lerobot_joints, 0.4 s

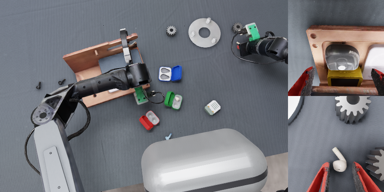R joints 15 123 -90 -37 -43 44, 539 -418 15, 50 6 -86, 11 -99 -1, 26. L joints -24 166 -81 34 89 88, 472 56 70, 26 3 -96, -11 99 0, 68. Camera 165 84 1024, 24 -5 -97, -21 -98 0
{"right_j1.pos": 15.4, "right_j2.pos": 122.7, "right_j3.pos": -89.8, "right_j4.pos": -36.7, "right_j5.pos": -43.3, "right_j6.pos": 43.7, "right_grip.pos": 26, "left_j1.pos": -23.8, "left_j2.pos": 165.9, "left_j3.pos": -80.8, "left_j4.pos": 34.2, "left_j5.pos": 88.9, "left_j6.pos": 87.5, "left_grip.pos": 69}

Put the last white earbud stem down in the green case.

{"right_j1.pos": 15.1, "right_j2.pos": 123.0, "right_j3.pos": -89.6, "right_j4.pos": -37.6, "right_j5.pos": -43.6, "right_j6.pos": 44.1, "right_grip.pos": 0, "left_j1.pos": -23.8, "left_j2.pos": 165.9, "left_j3.pos": -80.8, "left_j4.pos": 34.2, "left_j5.pos": 88.9, "left_j6.pos": 87.5, "left_grip.pos": 69}
